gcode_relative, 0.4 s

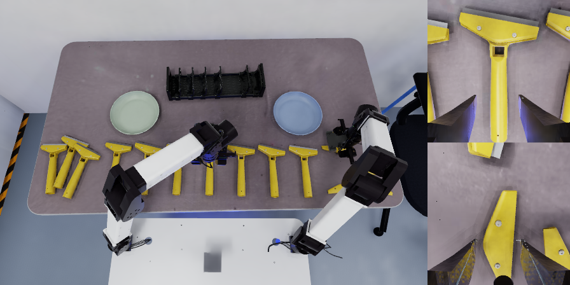R 349 -485 18, 0 0 -100, 100 7 0, 42. L 268 9 97, 6 0 -100, -1 -100 0, 41. Camera 11 -6 964, 35 0 -94, 1 -100 0

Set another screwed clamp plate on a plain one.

T1 G91 G1 X18.9 Y-8.0 Z38.2 A0.0 B0.1 C3.3 S42.6
T2 G91 G1 X0.0 Y0.0 Z0.0 A0.0 B0.0 C0.0 S41.7
